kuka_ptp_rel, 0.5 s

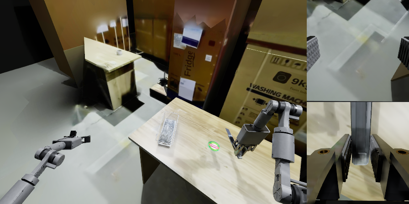R joints -75 94 129 -102 6 119 -18, 477 -447 149, 0 1 -100, -4 -100 -1, 20. L joints 75 103 -94 -78 9 42 -19, 607 436 98, 74 -1 -67, -1 -100 1, 81. Torso joints 232. Base. Camera 57 1 838, 77 0 -64, 1 -100 0

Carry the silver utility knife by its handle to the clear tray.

R: GRIP(0.0)
SET_base({forward 23.4, left -8.1, turn_left 2.37})
